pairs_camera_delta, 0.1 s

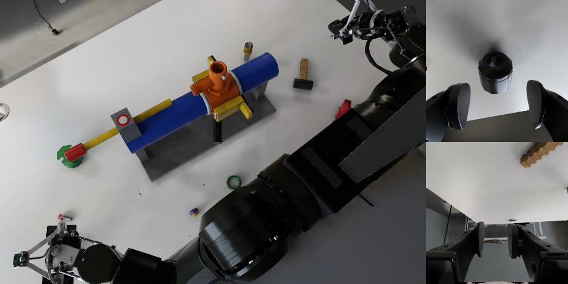R 369 -346 887, -35 -40 85, -89 41 -17, 35. L -386 287 740, -50 38 78, 11 92 -37, 64. Camera 852, 0 -37 -93

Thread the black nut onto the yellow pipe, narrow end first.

R: position x=+0 y=+0 z=+0 rotation rx=+0.0 ry=-0.1 rz=+0.0 | L: position x=-9 y=+8 z=+18 rotation rx=+0.0 ry=+0.6 rz=+0.3 grip=+1
